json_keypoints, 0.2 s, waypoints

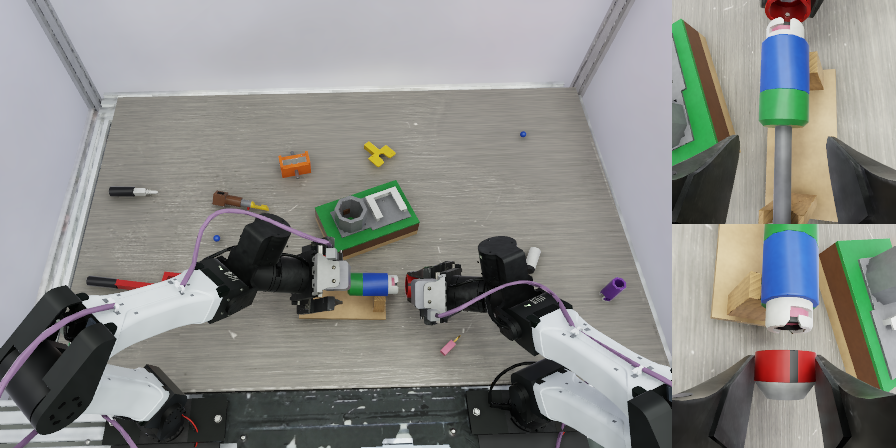R 205 -123 77, 29 85 -44, 85 -2 53, 42. L 208 9 101, 12 -87 -48, -95 3 -30, 64. Camera -182 16 959, 51 -1 -86, -3 -100 -1
{"right": {"points": [170.3, -225.1, 130.0, 179.1, -122.6, 60.9, 231.4, -123.7, 93.5]}, "left": {"points": [193.1, 113.2, 158.8, 167.5, 10.2, 88.8, 247.7, 7.4, 114.1]}}

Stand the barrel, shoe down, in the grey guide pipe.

{"right": {"points": [170.3, -225.1, 130.0, 183.5, -122.7, 63.7, 227.0, -123.6, 90.7]}, "left": {"points": [194.6, 95.9, 149.2, 171.8, -7.6, 79.0, 251.0, -10.3, 107.8]}}
